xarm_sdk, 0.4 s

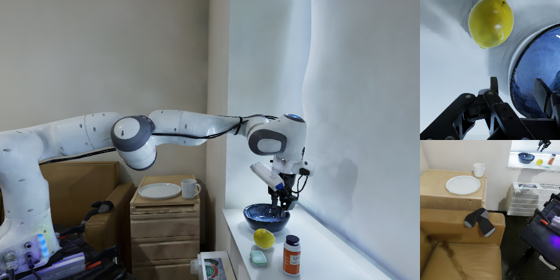R 584 -555 128, 19 18 -97, 51 82 25, 47. Camera -213 -853 482, 79 60 -13, 61 -79 1
arm.set_servo_cartesian([584.3, -555.0, 128.3, 165.3, 3.7, 147.5])
arm.set_gripper_position(452)

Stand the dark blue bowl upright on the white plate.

arm.set_servo_cartesian([602.5, -555.4, 91.5, 164.4, 9.7, 145.1])
arm.set_gripper_position(460)
